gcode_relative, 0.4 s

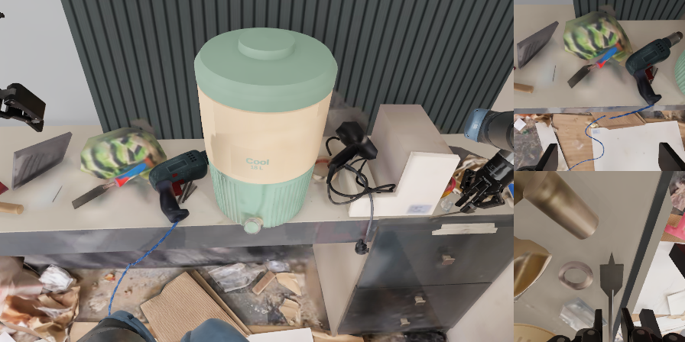R 559 -616 30, -10 42 -90, -98 -20 1, 20. L 371 367 428, 47 -1 -88, 1 -100 2, 88. Camera -109 0 774, 74 -4 -68, -3 -100 3

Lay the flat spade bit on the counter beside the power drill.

T1 G91 G1 X-0.6 Y0.4 Z-4.3 A0.0 B0.0 C0.0 S20.1
